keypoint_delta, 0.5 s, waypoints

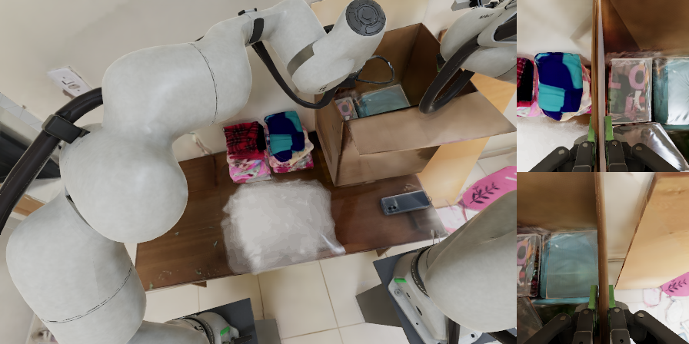R 428 581 618, -7 86 50, 99 1 14, 14. L 101 577 581, -8 89 45, 98 0 17, 12. Camera 1003, -16 86 48, 98 18 0

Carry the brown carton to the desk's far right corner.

R497530504515500501488499497 L499530495488500499512501503
